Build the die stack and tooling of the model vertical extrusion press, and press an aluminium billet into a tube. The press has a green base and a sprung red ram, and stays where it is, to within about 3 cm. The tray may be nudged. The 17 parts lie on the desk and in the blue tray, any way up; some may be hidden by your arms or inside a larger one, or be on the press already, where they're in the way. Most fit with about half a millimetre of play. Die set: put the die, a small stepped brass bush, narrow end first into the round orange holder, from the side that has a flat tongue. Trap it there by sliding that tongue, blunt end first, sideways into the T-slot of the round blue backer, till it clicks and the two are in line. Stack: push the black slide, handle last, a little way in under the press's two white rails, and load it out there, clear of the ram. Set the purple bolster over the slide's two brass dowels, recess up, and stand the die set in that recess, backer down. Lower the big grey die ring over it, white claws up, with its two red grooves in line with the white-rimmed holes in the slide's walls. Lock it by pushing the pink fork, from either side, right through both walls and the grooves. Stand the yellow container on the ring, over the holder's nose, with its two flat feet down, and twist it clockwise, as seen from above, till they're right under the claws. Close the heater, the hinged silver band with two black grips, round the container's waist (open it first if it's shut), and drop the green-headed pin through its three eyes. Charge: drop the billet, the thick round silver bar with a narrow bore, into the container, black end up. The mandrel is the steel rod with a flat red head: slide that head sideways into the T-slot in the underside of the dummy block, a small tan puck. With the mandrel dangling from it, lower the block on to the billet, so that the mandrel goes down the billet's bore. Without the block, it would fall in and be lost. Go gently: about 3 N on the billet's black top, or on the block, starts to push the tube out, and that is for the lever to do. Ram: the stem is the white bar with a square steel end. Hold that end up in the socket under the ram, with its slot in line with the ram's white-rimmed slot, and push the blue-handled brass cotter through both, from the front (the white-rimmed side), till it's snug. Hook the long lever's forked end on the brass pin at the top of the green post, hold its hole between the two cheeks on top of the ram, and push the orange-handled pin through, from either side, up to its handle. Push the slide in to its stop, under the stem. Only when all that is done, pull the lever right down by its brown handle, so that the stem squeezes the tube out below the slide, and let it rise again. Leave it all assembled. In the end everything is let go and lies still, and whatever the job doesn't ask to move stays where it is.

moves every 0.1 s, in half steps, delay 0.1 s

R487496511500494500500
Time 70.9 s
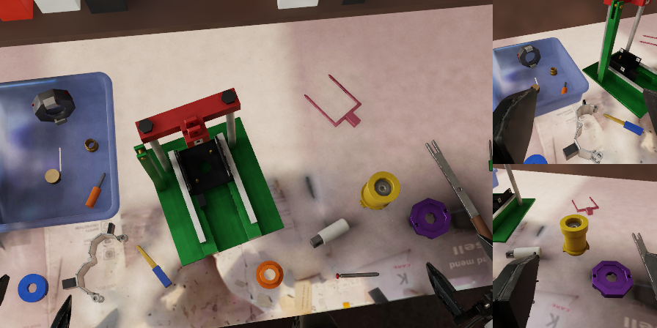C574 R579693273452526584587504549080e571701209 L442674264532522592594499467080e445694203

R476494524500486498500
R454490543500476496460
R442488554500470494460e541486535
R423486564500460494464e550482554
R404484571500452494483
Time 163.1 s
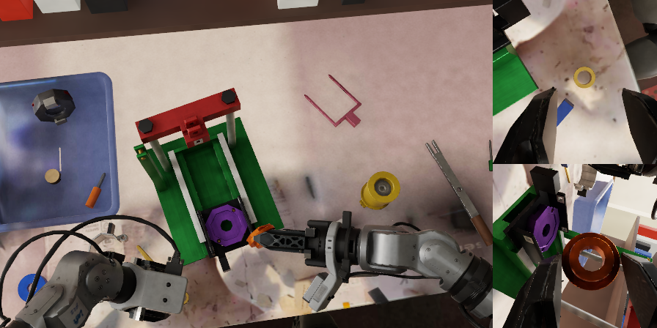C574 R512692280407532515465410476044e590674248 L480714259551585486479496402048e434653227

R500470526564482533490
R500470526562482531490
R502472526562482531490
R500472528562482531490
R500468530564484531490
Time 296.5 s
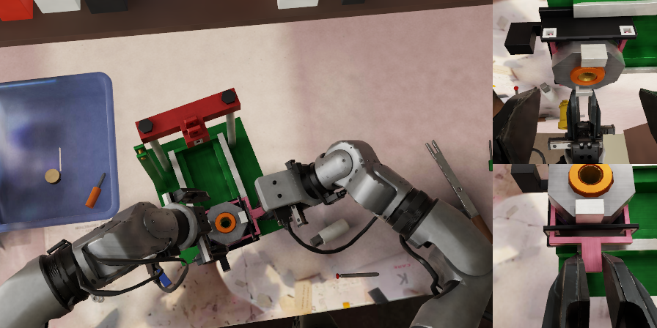C574 R512712292435572474464501593014e573671269 L496704286542588522465494593074e441654251

R492500497
R492500497
R494500500
R494500500
R494500500
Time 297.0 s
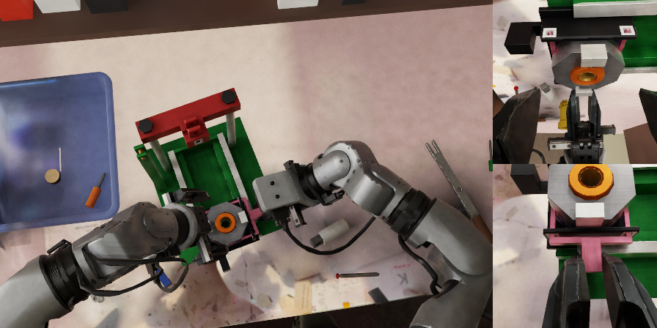C574 R511712292436572474464502593014e572671269 L496704286542588522465494593074e441654251

R496500500
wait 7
R500500500
R500500500500500500514
R500500500500500500514
R500500500500500500512
R506498502
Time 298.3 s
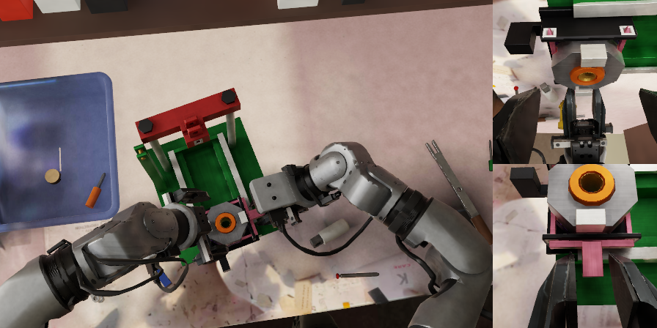C574 R510712292436572474464501593026e572672270 L496704286542588522465494593074e441654251

R506498502
R506498502
R506498502
R506498502
R506498502
R506498502
R504498502
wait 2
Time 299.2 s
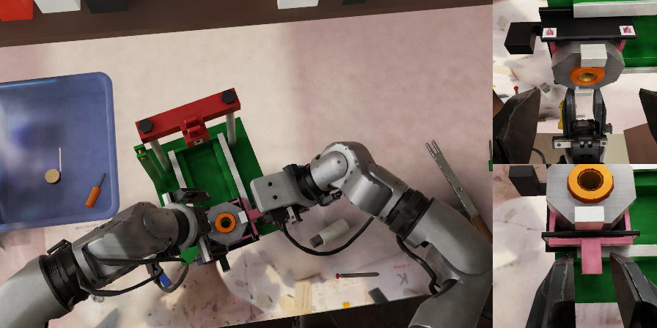C574 R511712292436572474464501593026e572671270 L496704286542588522465494593074e441654251

hold
R504494502
R506490502
R512480505
R514472505
R517462507
R522458506
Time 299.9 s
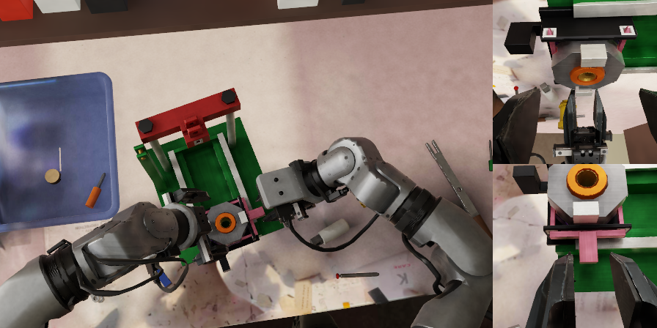C574 R514708293436572475465501594026e574669269 L496704286542588522465494593074e441654251

R519456508
R518454505
R526444506496504506540
R537434509493510509540
R553428510486518519528
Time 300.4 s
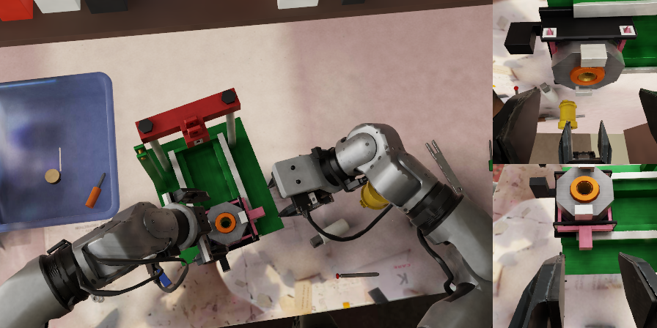C574 R520697295434571475466502594058e578664266 L496704286542588522465494593074e441654251

R561428509482524527509
R580444508485530531500
R586460507493528532500
R600478508504532528500
R606488510510536525500
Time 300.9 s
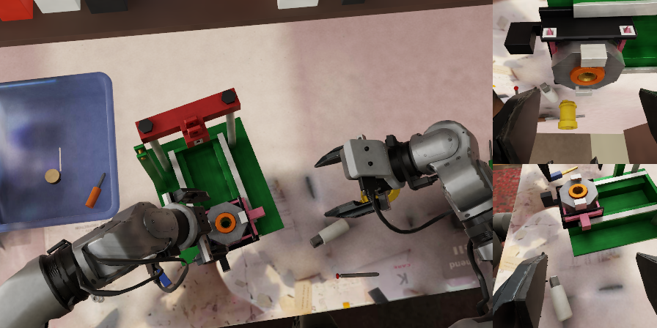C574 R538689296418555486487506599067e587661256 L496704286542588522465494593074e441654251

R602504510513538515500
R587514513515538509500
R579540514512542505500
R579560514508546503500
R567570515504544500500
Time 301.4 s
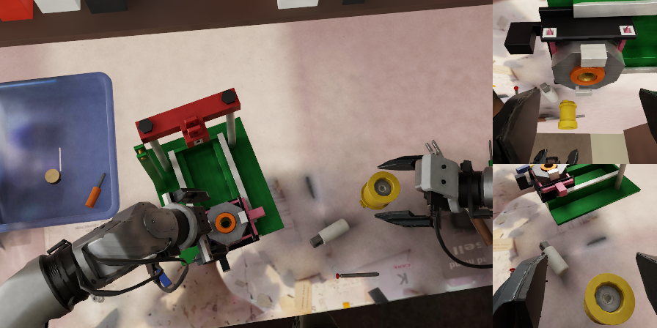C574 R558697296414549514517501599067e593662245 L496704286542588522465494593074e441654251

R557574515502542498500
R533568515500530498500
R515564511500520498500e500544494
R501552510498510496500e498540500
R497542508498506496500
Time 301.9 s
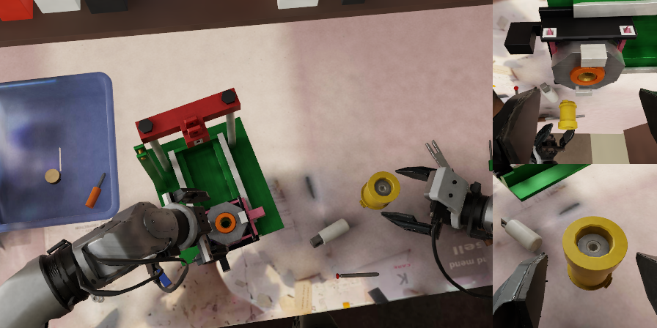C574 R563711299418548531536501593067e593667242 L496704286542588522465494593074e441654251

R502522506498502494500
R506514500
R508508499
R508508497
R506506496
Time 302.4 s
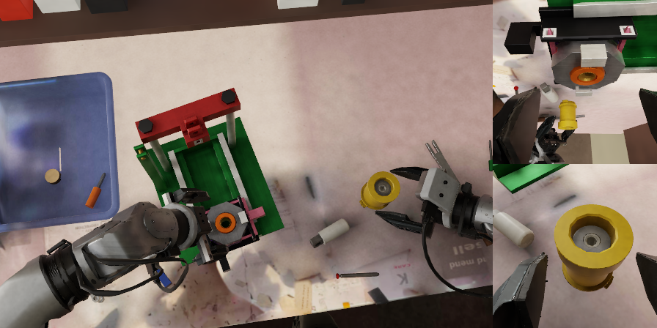C574 R563713300419550532536500593067e593671243 L496704286542588522465494593074e441654251

R506506496
R506506496
R506506496
R506506496
R506506496
R506506496
R506506496
R506506496
R502510498
R498514500
R496516502
R496516500
R496514500
R496514500
R496514500498502500500
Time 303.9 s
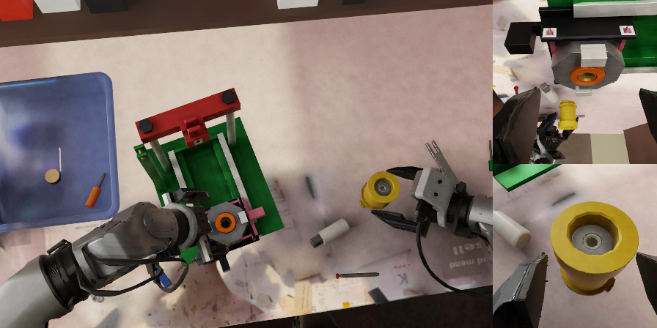C574 R561715301419550532537500593067e592672244 L496704286542588522465494593074e441654251

R496516500
R496514500
R498514500
R498512500
R496514500
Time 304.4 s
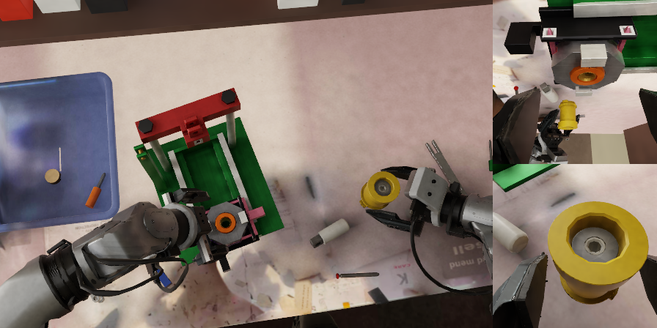C574 R559716301419549532537500593067e592673244 L496704286542588522465494593074e441654251

R496514500
R496514500
R496512500
R500510500
R502508498
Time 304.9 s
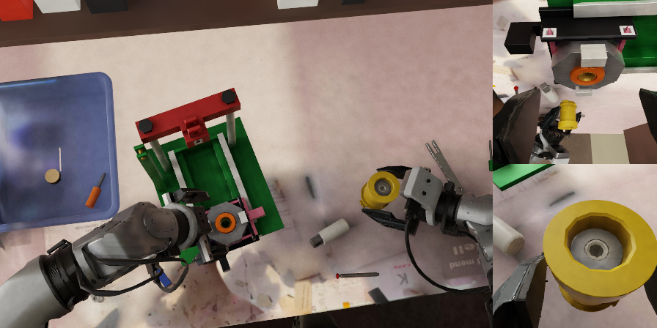C574 R558718302419549532537500593067e591674245 L496704286542588522465494593074e441654251

R502508498
R502506496
R502506496
R502506496
R502506496
R502506496
R502506496
R502506496
R502506496
R502506496
R502506496
R502504496
R502504498500500498460
R500502498500500498460
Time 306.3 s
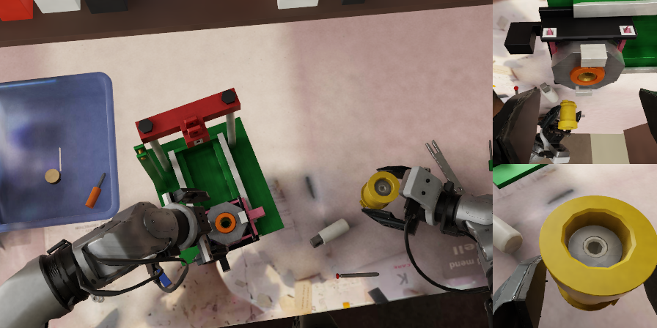C574 R559718302420550532537500593054e591675245 L496704286542588522465494593074e441654251

R500502498500500500460
R500502498500500500460
R502502498500500500460
R502502498500502500460
hold
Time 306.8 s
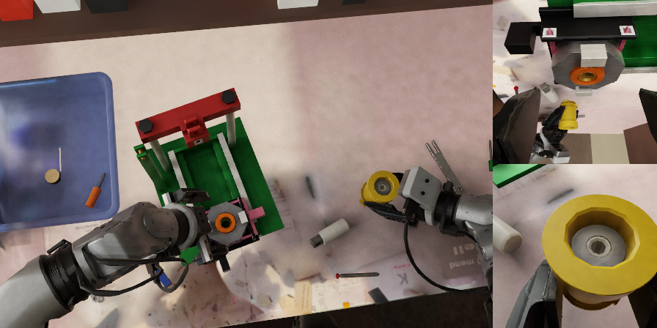C574 R558719302420550533538500593042e591675245 L496704286542588522465494593074e441654251

hold
R502502496
R502502496
hold
hold
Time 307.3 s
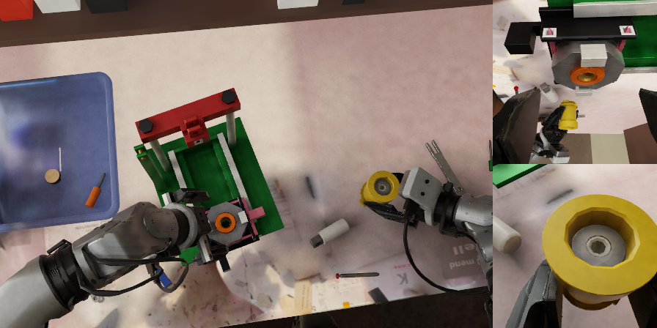C574 R558718302420550533538499593042e591675245 L496704286542588522465494593074e441654251

R502502496
hold
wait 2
R502498500
R500496500
R500492500
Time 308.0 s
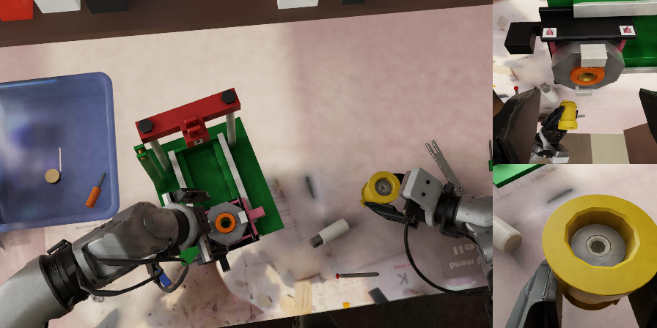C574 R559718302420550533538500592042e592674244 L496704286542588522465494593074e441654251

R498488502
R498484504
R498482504
R498480506
R496478506
